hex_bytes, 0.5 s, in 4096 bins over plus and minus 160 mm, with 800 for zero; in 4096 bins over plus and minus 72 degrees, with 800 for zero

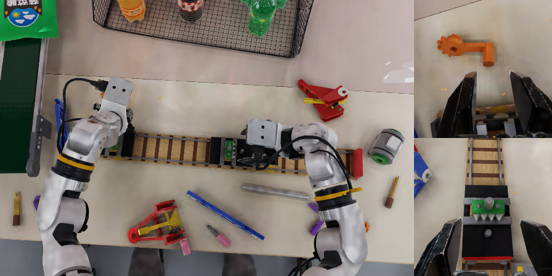R 79 765 188, -70 71 7, 9 0 100, 54. L -198 801 283, -1 84 54, 95 17 -24, 29. Camera 850, 0 97 26, 100 0 0

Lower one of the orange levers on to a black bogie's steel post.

8008008008008008005758018047FE800800800A6A
